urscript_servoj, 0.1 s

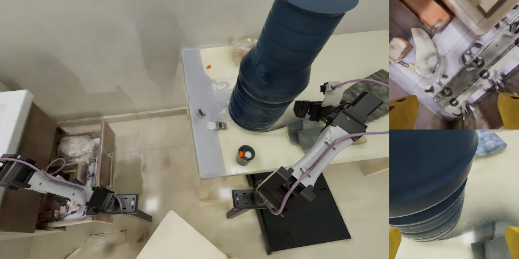R joints -51 69 75 -51 -41 -32, 276 -478 695, 85 -1 -53, -1 -100 0, 94. L joints 74 128 36 14 4 21, 89 583 231, 13 19 -97, 79 -61 -1, 71. Camera -139 -33 1286, 48 -2 -88, -4 -100 0
servoj([-0.8835, 1.2035, 1.3161, -0.8856, -0.7098, -0.5660]) # right
rq_move(0) # right
servoj([1.2995, 2.2270, 0.6309, 0.2445, 0.0762, 0.3747]) # left
rq_move(64) # left

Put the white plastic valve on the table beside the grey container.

servoj([1.3710, 2.3566, 0.6734, 0.3586, 0.0924, 0.4037]) # left
rq_move(66) # left
